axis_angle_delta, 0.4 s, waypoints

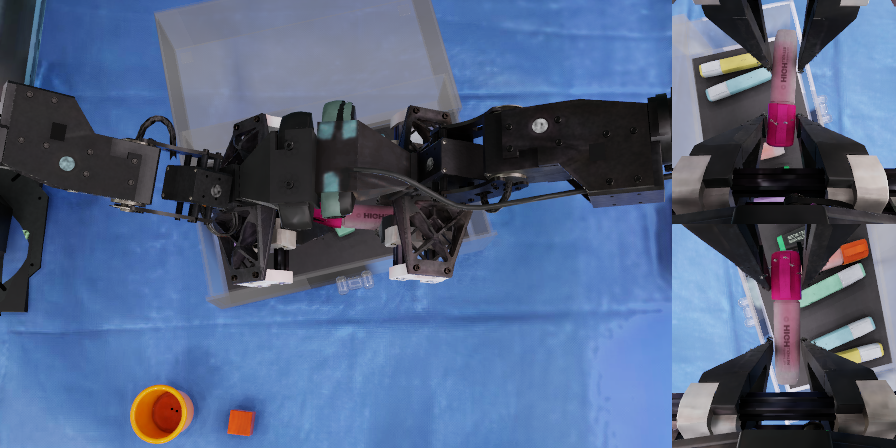R -2 -25 141, 0 39 -92, 100 -1 -1, 24. L -2 38 143, 4 -66 -75, -100 -3 -3, 25. Camera -166 1 782, 23 3 -97, 1 -100 -3

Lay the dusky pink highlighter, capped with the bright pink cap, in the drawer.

right position: 0.0 0.2 -0.4; rotation: 0.90 -0.11 -0.42 1.2; gripper: 0.0
left position: 0.1 -0.2 -0.6; rotation: -0.93 0.36 -0.09 0.5; gripper: 0.0
